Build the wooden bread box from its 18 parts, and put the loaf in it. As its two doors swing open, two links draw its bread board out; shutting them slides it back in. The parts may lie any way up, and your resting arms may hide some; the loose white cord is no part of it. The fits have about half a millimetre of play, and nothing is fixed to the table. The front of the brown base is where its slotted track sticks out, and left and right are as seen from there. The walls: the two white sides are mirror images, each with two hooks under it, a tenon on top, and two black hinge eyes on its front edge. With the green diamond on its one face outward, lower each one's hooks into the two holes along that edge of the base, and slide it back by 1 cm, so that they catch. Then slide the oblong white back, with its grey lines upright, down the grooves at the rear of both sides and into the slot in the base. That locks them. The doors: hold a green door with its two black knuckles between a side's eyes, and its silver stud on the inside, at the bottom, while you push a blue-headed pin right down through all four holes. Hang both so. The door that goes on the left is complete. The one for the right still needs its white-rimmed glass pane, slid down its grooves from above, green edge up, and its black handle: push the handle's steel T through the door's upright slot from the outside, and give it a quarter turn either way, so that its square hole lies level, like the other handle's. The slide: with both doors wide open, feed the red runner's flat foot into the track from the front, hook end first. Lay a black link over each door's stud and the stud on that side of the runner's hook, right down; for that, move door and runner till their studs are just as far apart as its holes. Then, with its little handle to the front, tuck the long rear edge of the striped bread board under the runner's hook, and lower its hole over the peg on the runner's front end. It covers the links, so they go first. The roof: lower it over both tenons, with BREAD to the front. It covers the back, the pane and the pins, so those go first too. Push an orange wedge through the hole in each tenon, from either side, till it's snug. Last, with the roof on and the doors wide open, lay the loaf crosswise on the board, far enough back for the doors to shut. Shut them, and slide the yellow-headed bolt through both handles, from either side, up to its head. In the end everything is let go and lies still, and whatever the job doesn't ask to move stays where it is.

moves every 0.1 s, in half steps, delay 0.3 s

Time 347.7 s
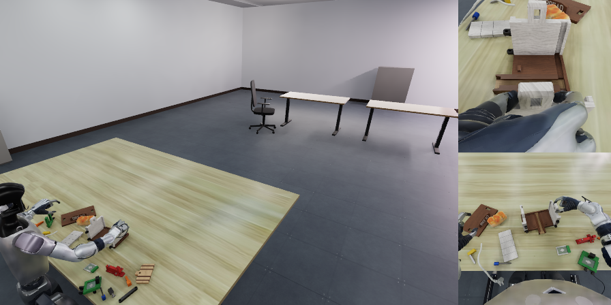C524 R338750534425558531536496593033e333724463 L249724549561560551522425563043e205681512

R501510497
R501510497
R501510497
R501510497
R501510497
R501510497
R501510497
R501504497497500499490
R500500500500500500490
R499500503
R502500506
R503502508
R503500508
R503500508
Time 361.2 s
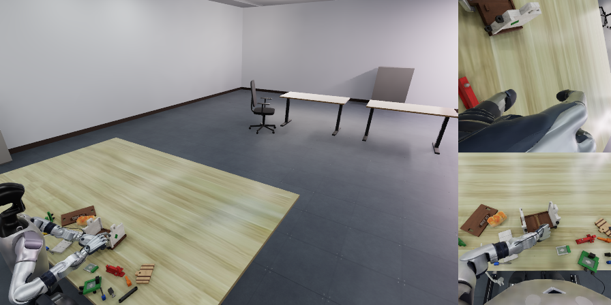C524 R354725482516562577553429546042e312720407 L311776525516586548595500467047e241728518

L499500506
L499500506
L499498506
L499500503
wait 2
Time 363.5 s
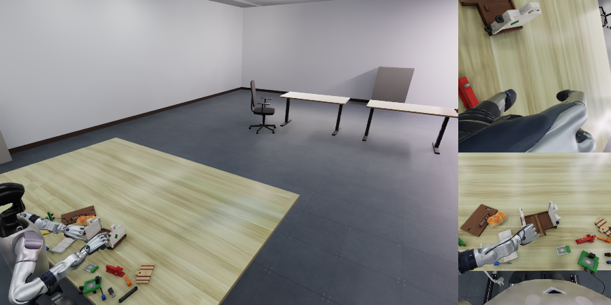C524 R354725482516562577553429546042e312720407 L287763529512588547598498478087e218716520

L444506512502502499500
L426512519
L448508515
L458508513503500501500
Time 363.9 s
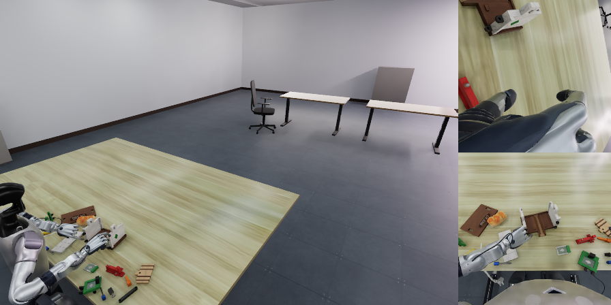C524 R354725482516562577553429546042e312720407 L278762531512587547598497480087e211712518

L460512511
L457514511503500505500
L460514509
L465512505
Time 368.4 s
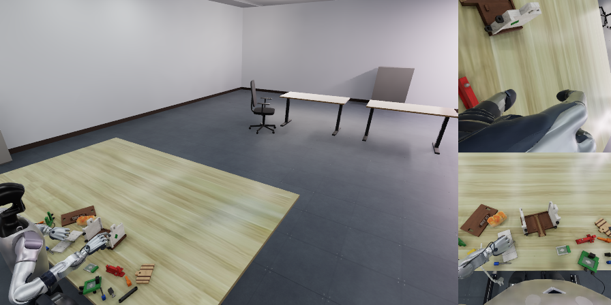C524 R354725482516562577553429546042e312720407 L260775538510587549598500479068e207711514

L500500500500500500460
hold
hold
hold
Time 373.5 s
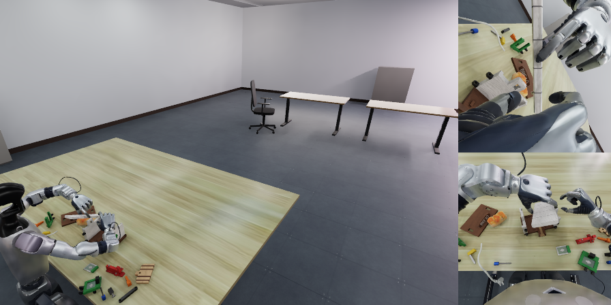C524 R327722521415523547508416554029e337719462 L307719526519597489585478453068e238696533

R487504509
R475506516498498501500
R470506519
R473504517
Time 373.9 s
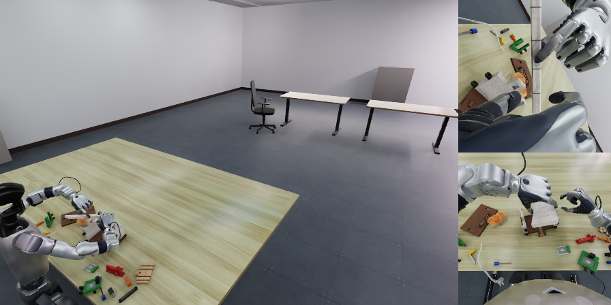C524 R327722521415523547508416554029e337720462 L307719526519597489585478453068e238695533

R478504514
R481504512
R488502508
R488504508
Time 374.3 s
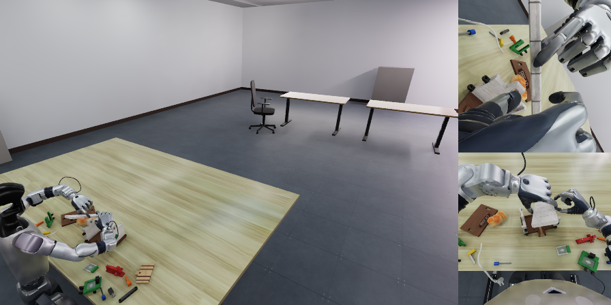C524 R322723525414523546507417555029e335722462 L307719526519597489585478453068e238695533

R487504506
R484506508
R485504507
R490502504
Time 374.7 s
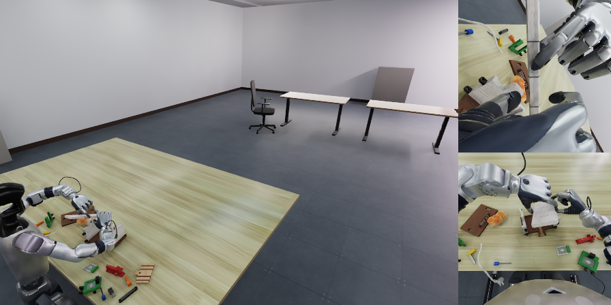C524 R320723526414523547508417555029e334723462 L307719526519597489585478453068e238695533

R496504500
hold
hold
hold
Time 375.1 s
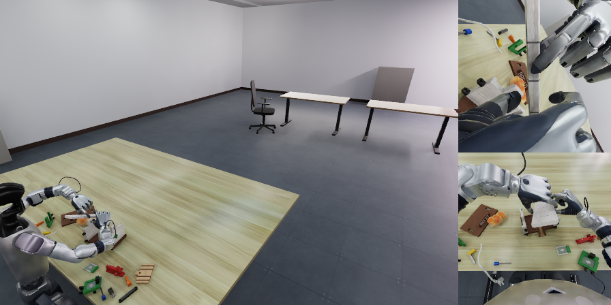C524 R318723527415523547507417555029e334724462 L307719526519597489585478453068e238695533

R500502500498500501472
R500502500498500501472
R500502500500500500492
R500502500500500500492
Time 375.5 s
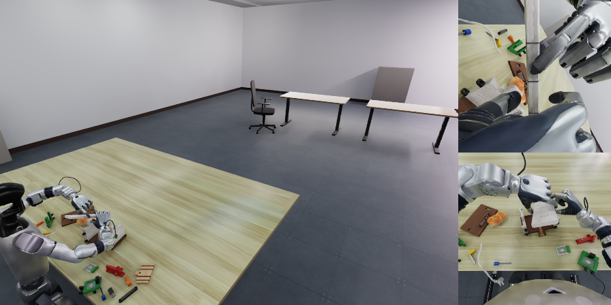C524 R318723527414523547508417555020e334724462 L307719526519597489585478453068e238695533

R500502500500500500492
hold
hold
hold
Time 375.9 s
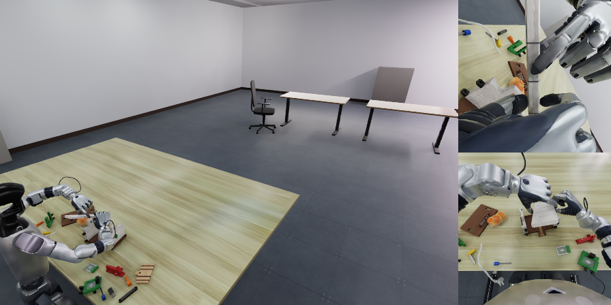C524 R318723527414522547508417555011e333724462 L307719526519598489586478453068e238695533

hold
L500500500500500500518
L500500500500500500518
L500500500500500500516
R500496500 L498504501
R500496500 L498504501
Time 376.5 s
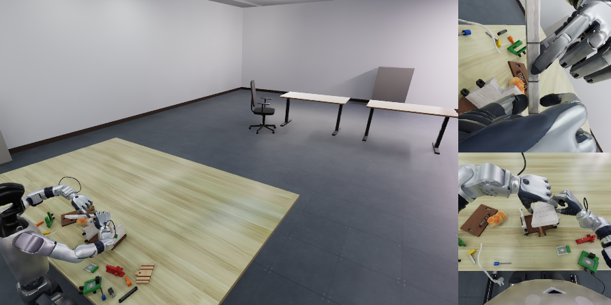C524 R318724527414523546508417555011e333724462 L307719526520597489585477453073e238695533

R500496500 L498504501
L498504501
hold
hold
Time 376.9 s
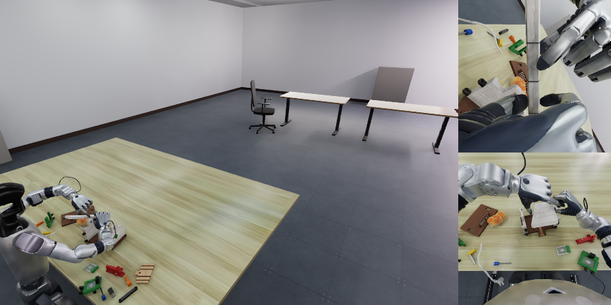C524 R318724527414523546508417555011e333724462 L307718526520597489585477453080e238695533

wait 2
L495482503
L492462505
L490444504
L490442504
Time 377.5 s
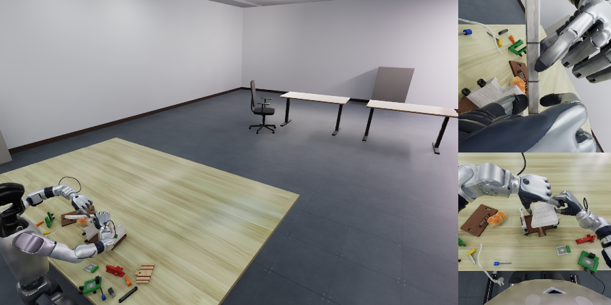C524 R318724527414523546508417555011e333724462 L307719526519597489586478453080e238695533

L493462500
L496482498
L498496497
hold
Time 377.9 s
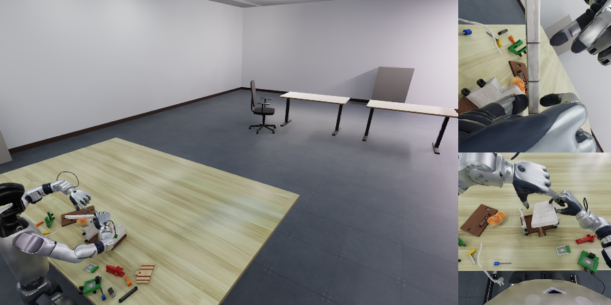C524 R318724527414523546508417555011e333724462 L306710527520598490586478453080e238691533

hold
hold
hold
hold
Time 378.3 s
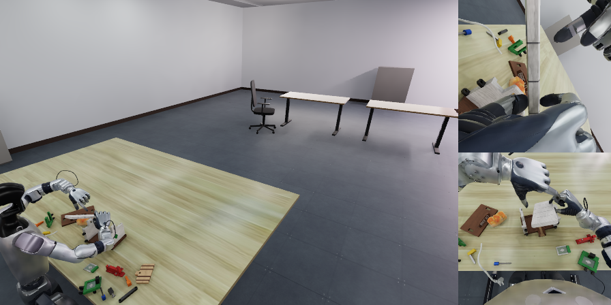C524 R318724527414523546508417555011e333724462 L305709527519598489586478453080e238690533

hold
hold
L482506509499486491463
L463512516498474485463
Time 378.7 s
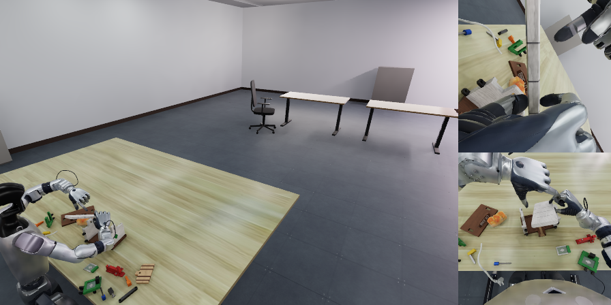C524 R318724527414523546508417555011e333724462 L305709527519597489585478453080e236691533

L452514519499464479482
L457510511500466478500
L456508514502464477500
L455508515502464477500
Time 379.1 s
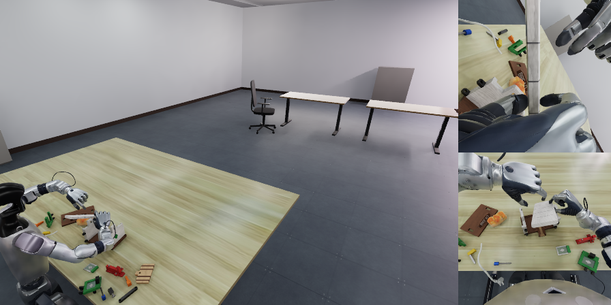C524 R318724527414523546508417555011e333724462 L299712531526596489590472467044e227691530

L455508515503464475500
L455508515503464475500
L456508516503464475500
L456508516502464477500
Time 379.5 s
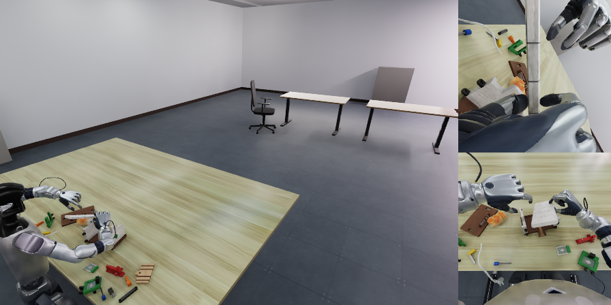C524 R318724527414523546508417555011e333724462 L290714534539592496591460490044e213690523

L455512515500464478500
L450516515498464478500
L449518516498464478500
L447520517498462478500
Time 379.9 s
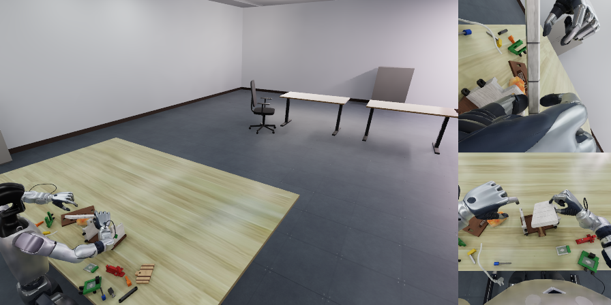C524 R318724527414523546508417555011e333724462 L282715537550586505586450508044e206684515

L447522517496462479500
L446524516494460480500
L444524517494460480500
L441524516494460480500
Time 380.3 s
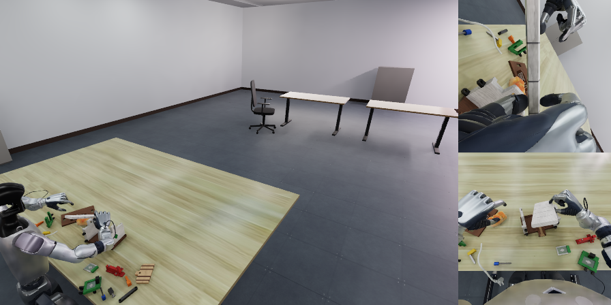C524 R318724527414523546508417555011e333724462 L274717541559579517574439527044e205678510

L441524516495460482500
L442526513494462483500
L461520506494474490500
L463520505494478490500
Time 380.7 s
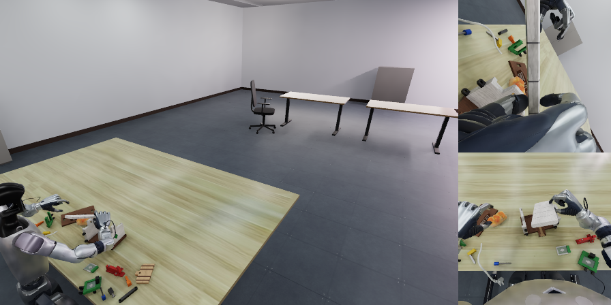C524 R318724527414523546508417555011e333724462 L265720544564571530557430544044e205678509

L464518504494478490500
L463520505494476490500
L473516503495484496500
L477516501496488498500
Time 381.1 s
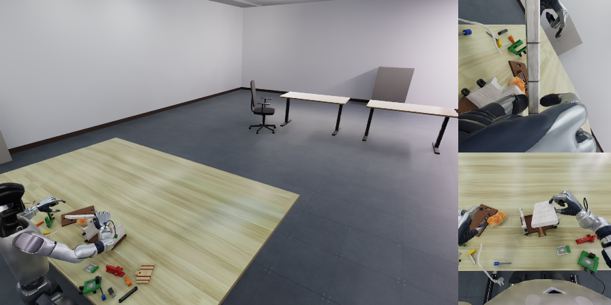C524 R318724527414523546508417555011e333724462 L258721547565565540541426554044e204679510

L478516500496488498500
L476518499496488498500
L477516498496488498500
L477516498496488498500
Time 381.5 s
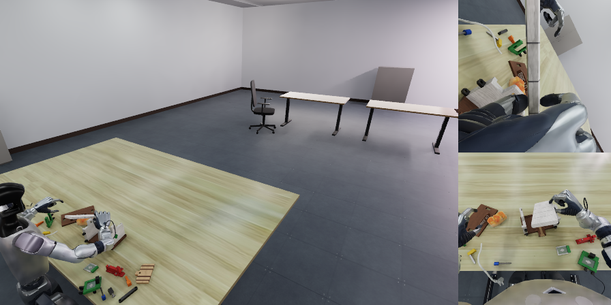C524 R318724527414523546508417555011e333724462 L254722548564562546530425559044e204681510

L478516500495488496500
L482516497496492498500
L488514496
L493512493
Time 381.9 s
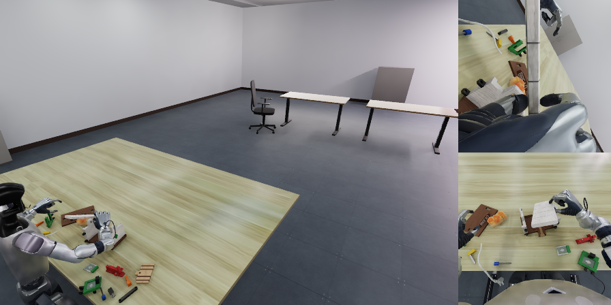C524 R318724527414523546508417555011e333724462 L252723549563560549524424561044e204682511

L495510492
L495510492
L495510492
L496506493
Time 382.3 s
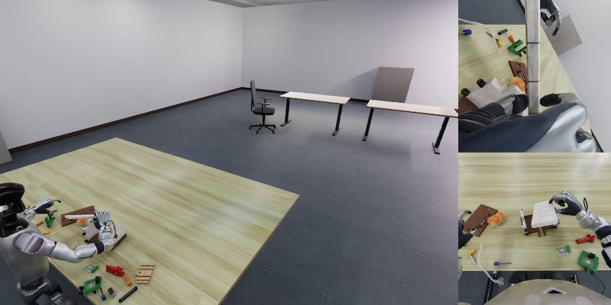C524 R318724527414523546508417555011e333724462 L251724550563559551521424561044e204683511

L498504497
hold
hold
hold
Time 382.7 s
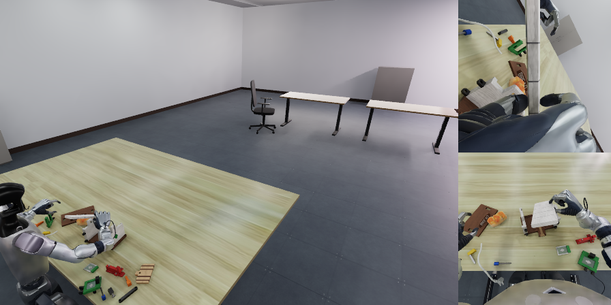C524 R318724527414523546508417555011e334724462 L250725549562560551521425563044e204683511

R504498507489506490491
R508498516478514483491
R511492521473518480491
R510490527473520480491
R510492527473520480491
R512496526472520478491
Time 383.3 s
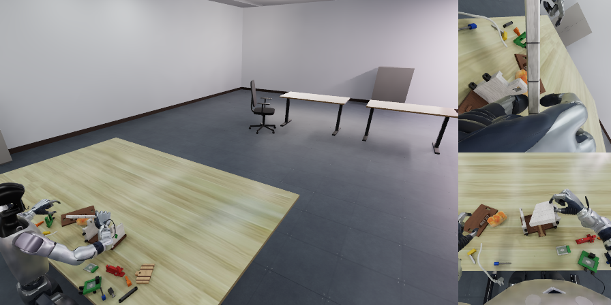C524 R319724528419533548505421561011e335724459 L250725549561560551521425563044e204683511

R513498525472522478491
R514498526472522478491
R514496526472522478491
R516498525470522476491
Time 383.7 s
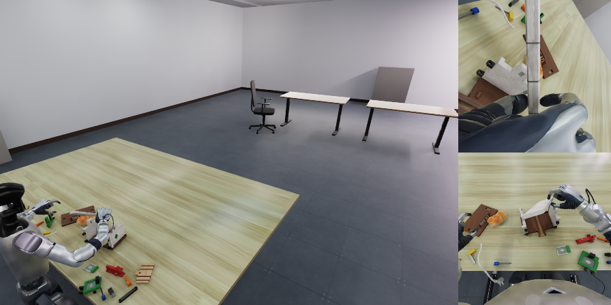C524 R321724532431554549502434575011e337722455 L250725549562560551521425563044e204683511

R518504524470522476491
R519506526472522475491
R521510525471524473491
R519512526471524473491
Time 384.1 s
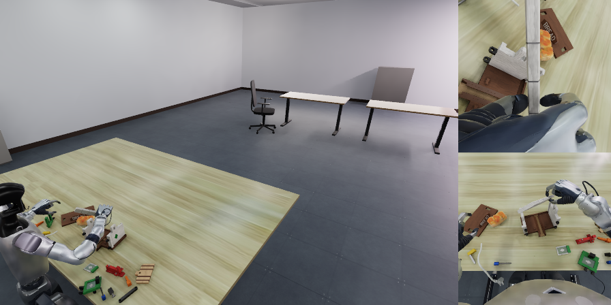C524 R322724536442568545504447584011e339719456 L250725549562560551521425563044e204683511

R521514525471524473491
R523516525471524473491
R523516525471524473491
R526520526470526472491
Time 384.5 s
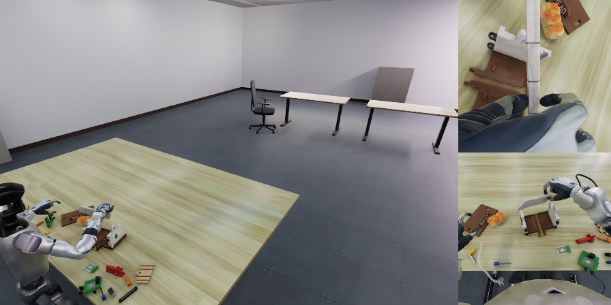C524 R324727541459584536508464593011e339716463 L250725549562560551521425563044e204683511

R528522525470526472491
R530522524472526471491
R531522523474524474491
R529518519478522476491
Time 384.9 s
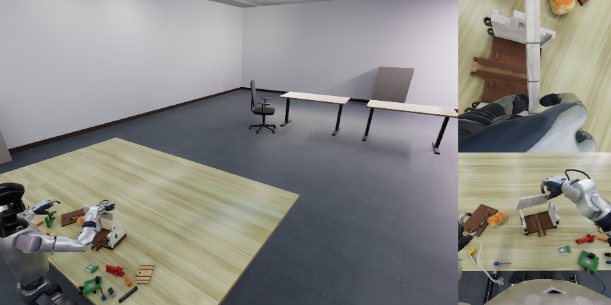C524 R325730545475594523514480597011e336712471 L250725549562560551521425563044e204683511

R528514518482520479491
R524504511490514485491
R521502510491512487491
R519500511491512487491
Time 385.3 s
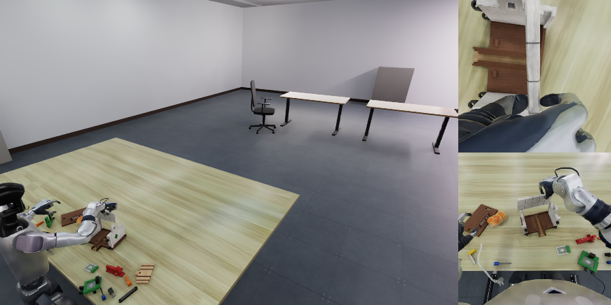C524 R327734548488599510522493597011e333709478 L250725549562560551521425563044e204683511

R519500514489512483491
R520502513489512483491
R521502510492510484491
R519498507497508488491
